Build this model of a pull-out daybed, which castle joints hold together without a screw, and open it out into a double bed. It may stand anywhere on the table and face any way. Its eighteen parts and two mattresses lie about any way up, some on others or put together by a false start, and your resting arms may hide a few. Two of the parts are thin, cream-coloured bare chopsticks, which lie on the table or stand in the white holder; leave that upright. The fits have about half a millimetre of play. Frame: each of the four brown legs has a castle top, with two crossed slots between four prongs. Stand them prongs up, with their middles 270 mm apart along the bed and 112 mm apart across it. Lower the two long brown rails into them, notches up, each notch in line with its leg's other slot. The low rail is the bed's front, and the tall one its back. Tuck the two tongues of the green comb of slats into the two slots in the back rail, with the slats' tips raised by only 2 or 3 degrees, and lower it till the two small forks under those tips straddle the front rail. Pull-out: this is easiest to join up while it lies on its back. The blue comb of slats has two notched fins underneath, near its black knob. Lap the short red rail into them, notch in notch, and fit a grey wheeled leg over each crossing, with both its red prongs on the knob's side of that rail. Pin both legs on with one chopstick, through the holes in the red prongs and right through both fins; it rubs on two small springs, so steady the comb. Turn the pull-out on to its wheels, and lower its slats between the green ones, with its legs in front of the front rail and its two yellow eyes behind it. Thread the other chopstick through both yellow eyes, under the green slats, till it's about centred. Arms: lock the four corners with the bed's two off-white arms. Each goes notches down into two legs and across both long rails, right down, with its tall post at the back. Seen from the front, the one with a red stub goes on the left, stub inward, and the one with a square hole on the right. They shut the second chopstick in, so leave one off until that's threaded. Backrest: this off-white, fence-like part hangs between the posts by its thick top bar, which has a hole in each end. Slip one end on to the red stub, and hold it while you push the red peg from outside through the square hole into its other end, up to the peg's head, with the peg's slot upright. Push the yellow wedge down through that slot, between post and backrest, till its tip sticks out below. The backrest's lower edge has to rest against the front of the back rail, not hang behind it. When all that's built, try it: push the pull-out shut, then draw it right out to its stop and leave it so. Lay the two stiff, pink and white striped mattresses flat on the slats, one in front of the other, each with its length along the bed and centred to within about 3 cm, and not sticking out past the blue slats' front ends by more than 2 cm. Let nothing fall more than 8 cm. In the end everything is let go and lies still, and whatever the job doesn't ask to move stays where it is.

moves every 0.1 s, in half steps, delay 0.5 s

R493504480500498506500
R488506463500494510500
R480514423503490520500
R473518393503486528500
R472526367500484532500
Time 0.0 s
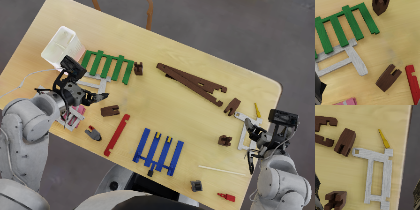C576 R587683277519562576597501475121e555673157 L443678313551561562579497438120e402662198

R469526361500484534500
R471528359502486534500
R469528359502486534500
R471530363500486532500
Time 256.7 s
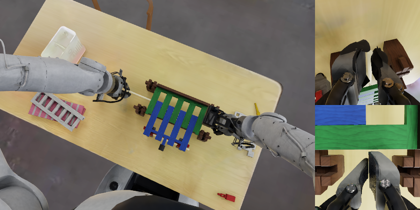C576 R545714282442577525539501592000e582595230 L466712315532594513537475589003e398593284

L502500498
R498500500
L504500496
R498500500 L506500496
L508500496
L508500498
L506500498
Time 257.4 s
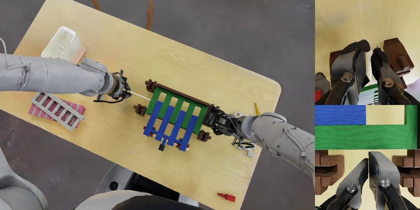C576 R545714282442577525540501592000e582595230 L466712314532594513537475589003e398593285

L506500496
L508500496
L510500494
L510498494
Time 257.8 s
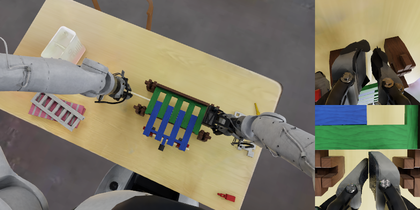C576 R544714282441577524539501592000e582595230 L468712314532594513537475589003e399593285

L508498496
hold
hold
hold
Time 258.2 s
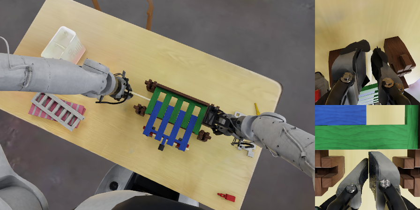C576 R544714282441577524539501592000e582595230 L468712313531594513537475589003e399593285

hold
L504500500
L508500498
L512500495
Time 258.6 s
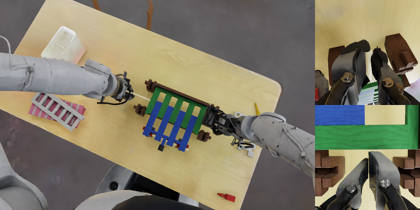C576 R544714282441577524539501592000e582595230 L469712313532594513537475589003e400593285

L516500493
L518500491
L518500491
L516500491
L516500491
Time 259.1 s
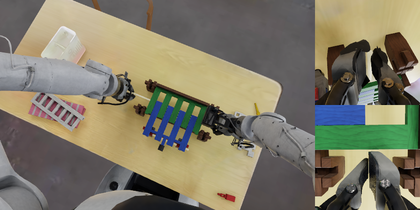C576 R544714282441577524539501592000e582595230 L471712312532594513537475589003e401593286

L518500491
L518500491
L514500493
L510500496
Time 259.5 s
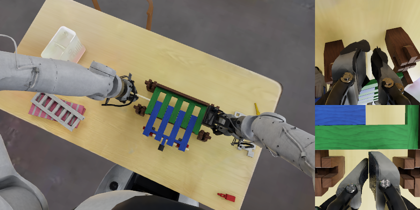C576 R544714282441577524539501592000e582595230 L474712311532594513537475589003e403593287

L508500496
L508500496
L508500498
L506500498
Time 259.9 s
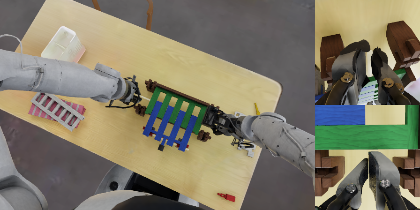C576 R544714282441577524539501592000e582595230 L477712309532594513537475589003e405594288

L506502498
L506502498
L506500498
hold
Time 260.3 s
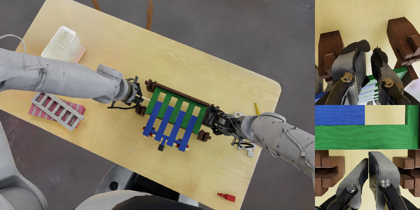C576 R544714282441577524539501592000e582595230 L479712309532594513537475589003e406594288

hold
hold
hold
hold
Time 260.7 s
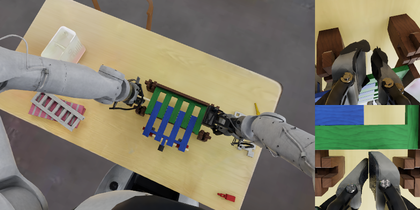C576 R544714282441577524539501592000e582595230 L480712308532594513537475589003e407594288

L504500498
L506500498
L512500495
L514500493
L512500493
L508500496
L504502498
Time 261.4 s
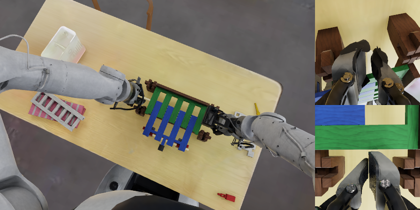C576 R544714282441577524539501592000e582595230 L481712308532594513537475589003e407594288

L502500498
hold
hold
hold
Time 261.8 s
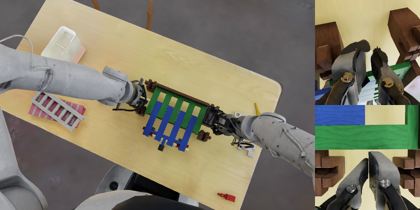C576 R544714282441577524539501592000e582595230 L483712307532594513537475589003e409594289

L500500500500498500514
L500500500500498500514
L500500500500500500511
hold
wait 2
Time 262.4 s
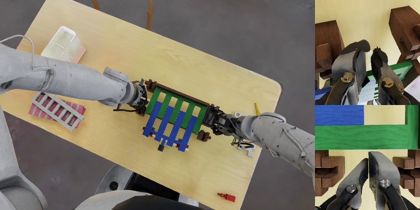C576 R544714282441577524539501592000e582595230 L483712307532594513537475590008e409595289

hold
L498496500
L496492500
L494482498
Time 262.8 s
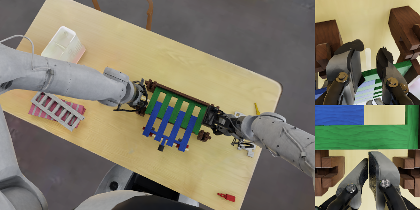C576 R544714282441577524539501592000e582595230 L483712307532594513537475590015e409594289

L490472498
L490474498
L492478498
L496488498
L498496500
hold
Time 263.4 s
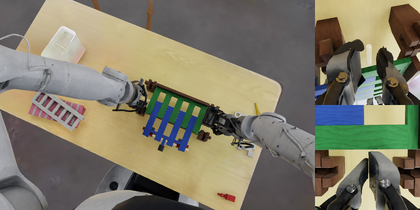C576 R544714282441577524539501592000e582595230 L482709306532594513537475590015e407593288

hold
L498484502500502498511
L498468502502502498511
L500456504507516488508
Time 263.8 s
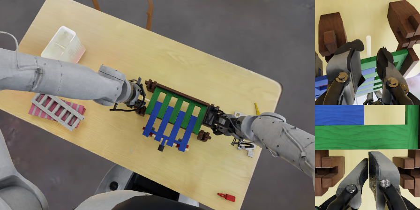C576 R544714282441577524539501592000e582595230 L481706306532594513537475590015e405591287

L500452504513532479500
L494470506519544469500
L494486506522556463500
L486502505522558461500
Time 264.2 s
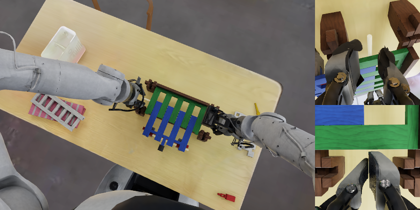C576 R544714282441577524539501592000e582595230 L481703306533594513537475589024e402590286

L484504509522558461500
L482508509524560461500
L482508511524560461500
L484510509524560463500
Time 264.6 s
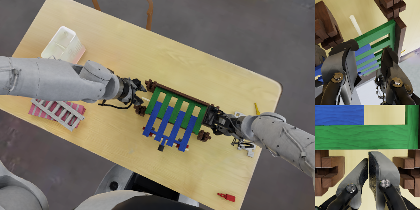C576 R544714282441577524539501592000e582595230 L482696306556582509557453568026e394590282

L486508511526560463500
L488516511524556465500
L488524511522554467500
L492546508517538477500
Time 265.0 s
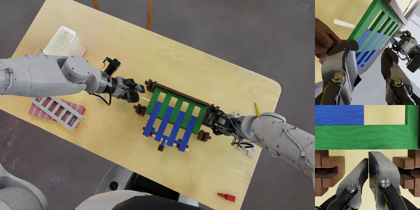C576 R544714282441577524539501592000e582595230 L481695307579560491560426530026e392596281

L496566508511522487500
L496564500504510496500
L498552502e519562485
L498526502e501534488
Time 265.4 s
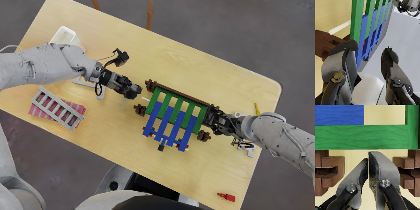C576 R544714282441577524539501592000e582595230 L479696307584540463541409493026e402608286

L500508502
hold
hold
hold
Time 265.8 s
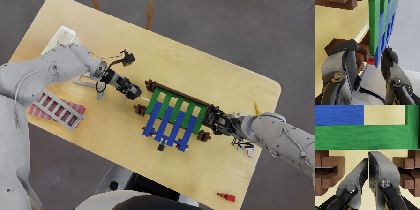C576 R544714282441577524539501592000e582595230 L479707308582538457535408484026e411622286

L500500502
L502498500
L506498498
L510496496
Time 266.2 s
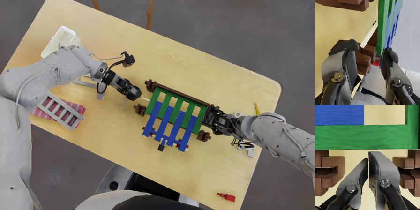C576 R544714282441577524539501592000e582595230 L479708308582538457534407485026e411625285

L514496495
L514496495e490502496
L514498493e488504495
L518496495
L518498491
L518498489
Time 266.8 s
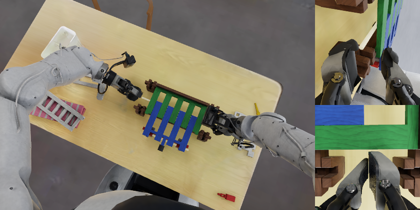C576 R544714282441577524539501592000e582595230 L481707308582538458535407485026e411625285

L521498489
L521498489
L523498487
L523498487e496506496
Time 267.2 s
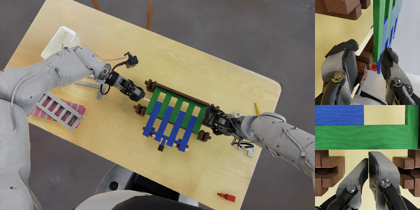C576 R544714282441577524539501592000e582595230 L483707307582538458535408484026e410625285

L521498489e494508494
L523496489
L518498491
L516498491
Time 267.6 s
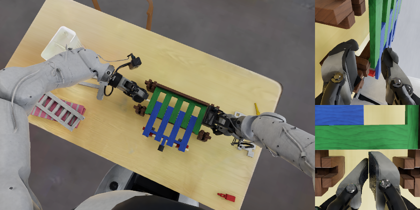C576 R544714282441577524539501592000e582595230 L487707305582538458535408485026e410625285

L514500491
L514500491
L510500494
L510498494
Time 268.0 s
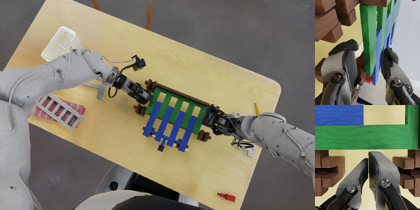C576 R544714282441577524539501592000e582595230 L490707304582538458535408485026e410625285

L506498494
L504500496e496506496
L500500498e494508494
L496498500
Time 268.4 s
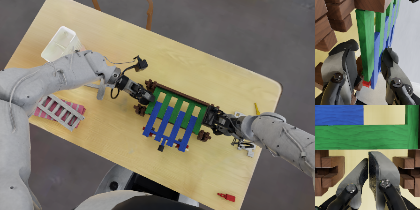C576 R544714282441577524539501592000e582595230 L492707303582538458535407485026e410625285

L488498505
L482500507
L475500513
L471500515
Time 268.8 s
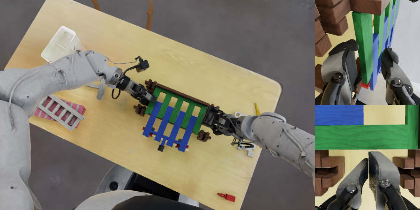C576 R544714282442577524539501592000e582595230 L493707302582538457535408484027e410626284

L465500518
L463502518
L471502515
L480502511
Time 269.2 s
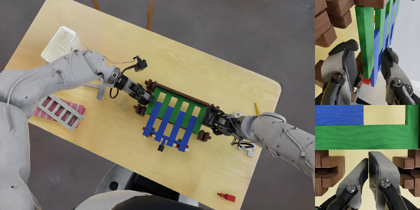C576 R544714282441577524539501592000e582595230 L490707303582538457534407484027e409626284

L490500504
L496500502e492506494
hold
hold
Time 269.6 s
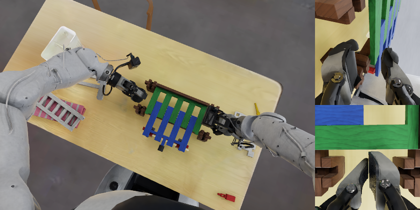C576 R544714282441577524539501592000e582595230 L483707306582538457535408484027e408627283

hold
hold
hold
R506498498
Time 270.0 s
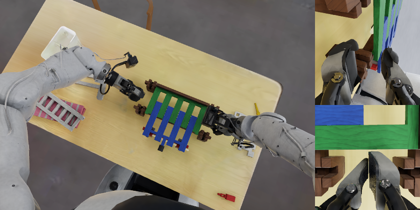C576 R544714282441577524539501592000e582595230 L482707307582538457534407484027e407628283

R512496495
R528484491498506498500
R541474484496512498500
R553476485490532496525
R561486485486552493525
R565500483480566491519
R569510483476574491500
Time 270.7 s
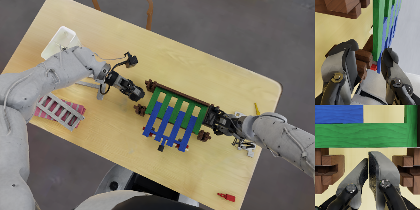C576 R546713281442577525540501591000e583593229 L482707307582538457534407484027e407628282

R569514483476578491500e527488469
R567514481476578491500e527494471
R561512483478578493500
R561512485478578491500
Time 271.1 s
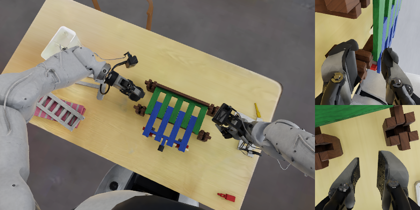C576 R558710279456583535569507572024e587587224 L482707307582538457534407484027e407628282

R559514485478574491500
R555514487480570493500
R542512490486552495500e512522495
R528508495490534496500e512520495
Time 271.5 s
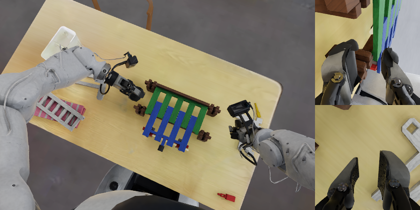C576 R573713276484591537597509521024e591585220 L482707307582538457534407484027e407628282

R510506498494516500500
hold
hold
hold
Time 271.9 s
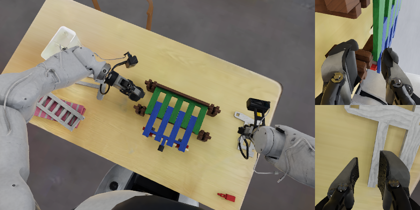C576 R585716274506596526596502472024e592586219 L482707307582538457534407484027e407628282

hold
hold
hold
R502508500
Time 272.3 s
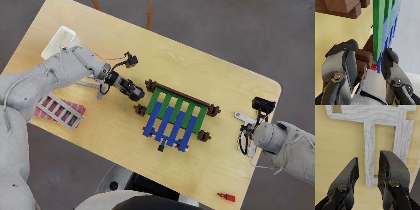C576 R586716273508597523594501465024e593589219 L482707307582538457534407484027e407628282

R502516502
R504530506
R502540510
R502538510
R500534508
R500522506
R500514504
R500506504
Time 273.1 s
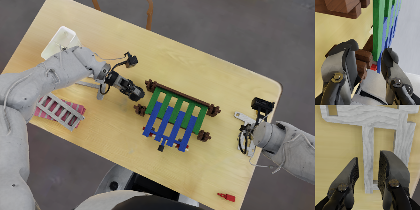C576 R587721275508597523594501465024e592592220 L482707307582538457534407484027e407628282

hold
R498500500500500500476
R498498500500500500476
R498500500500500500486
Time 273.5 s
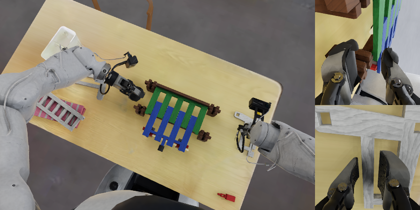C576 R587726275508597523594501465024e592596222 L482707307582538457534407484027e407628282

R498500500500500500486
R498500500500500500486
R500494500
R500490500
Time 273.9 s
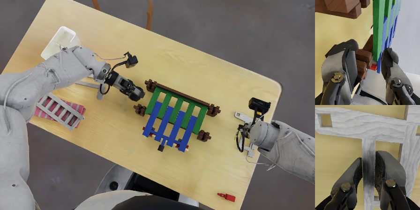C576 R587726276508597523594501465015e591597222 L482707307582538457534407484027e407628282

R500478502
R502468502
R502458502
R502452500
R502460502
R504470502e509482484
R504486500e509494488
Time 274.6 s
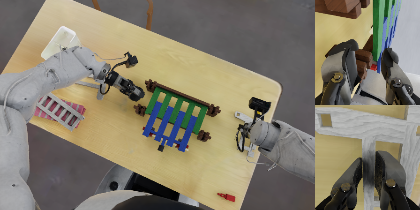C576 R587723276507597523594501465015e592594221 L482707307582538457534407484027e407628282

R500494502
hold
hold
hold
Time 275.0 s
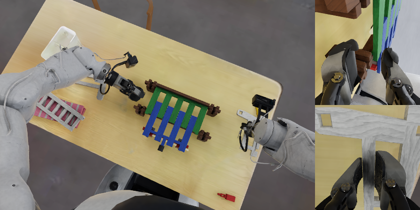C576 R587716276508597523594501465015e593589219 L482707307582538457534407484027e407628282

R500482500
R502468500
R502434502
R504412502
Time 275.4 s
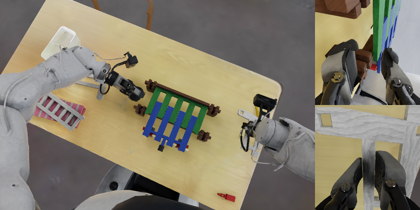C576 R587715276508597523594501465015e593588218 L482707307582538457534407484027e407628282

R502398506
R504398504
R502422504e504458460
R504444504e507474470
R500474502
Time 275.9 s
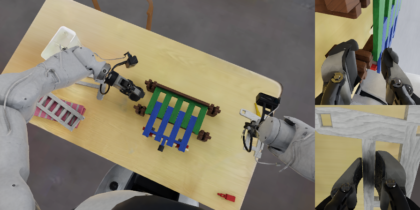C576 R586704275507597522594501465015e594581214 L482707307582538457534407484027e407628282

R500490504
hold
hold
R494502500e502502500
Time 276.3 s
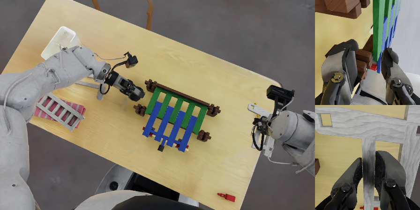C576 R587689275508597522594501465015e594572208 L482707307582538457534407484027e407628282

R472508503500496508490e504510502
R440520505501492516490e510522506
R412528506499492524490e515538511
R384530506498490532490e517550513
R364528506498488540490e519560513
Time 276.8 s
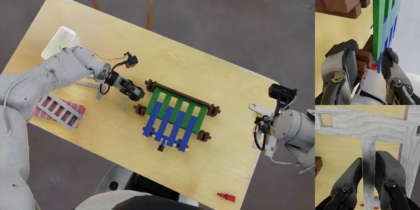C576 R587688276508597523593501464015e594572207 L482707307582538457534407484027e407628282

R352520505500488546490e521570511
R346508503500488550490e522580507
R344494503501490554490e522588501
R350478507503494558490e520594495
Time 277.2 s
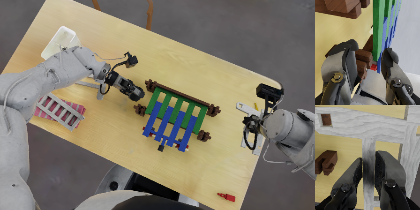C576 R570692277491597523594515470015e597578208 L482707307582538457534407484027e407628282

R364462508505496560490e517596487
R386448509505500560490e515598477
R413438514507504558490e513598469
R441432519509508556490e510594459
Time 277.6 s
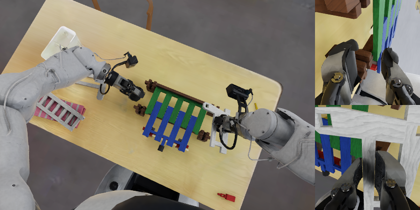C576 R536692279452585521583551479015e601595209 L482707307582538457534407484027e407628282

R469430523511510554490e506590454
R499434524510514550490e503584446
R527444525512518543490e501576440
R549452520512520537490e499566436
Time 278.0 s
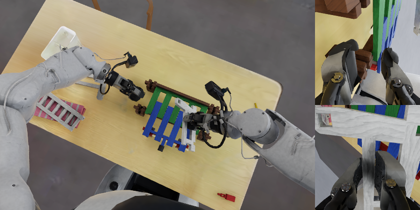C576 R516682281425562523560579483015e603611206 L482707307582538457534407484027e407628282

R565462515512522531490e497556434
R577472510511522527490e495548434
R584482506511520521490e495540436
R586490500509520516490e495530440
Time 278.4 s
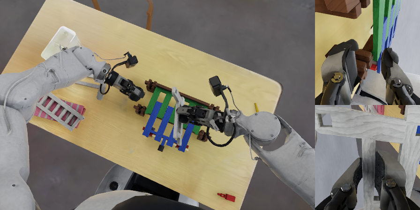C576 R514668285411530534528595488015e604627196 L482707307582538457534407484027e407628282

R584494496509520512490e495522442
R576498490508518510490e496516448
R566500489506514508490e496512458
R554502489504510504490e496508466
